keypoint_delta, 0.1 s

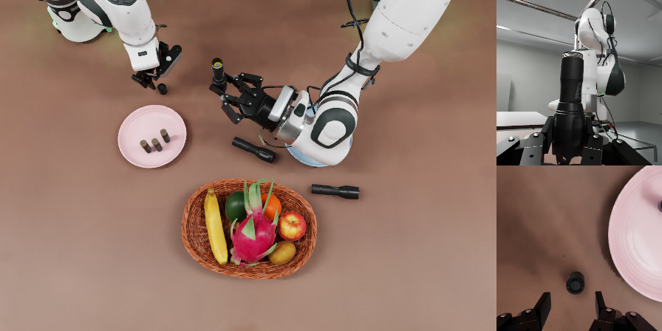R -285 983 615, -1 100 0, -52 0 -86, 55. L -85 807 494, -85 -32 43, 45 -1 89, 38. Camera 1050, -2 94 33, 100 2 0

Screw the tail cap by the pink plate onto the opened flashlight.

R501517498503499504499499497 L500500500483500467517499534
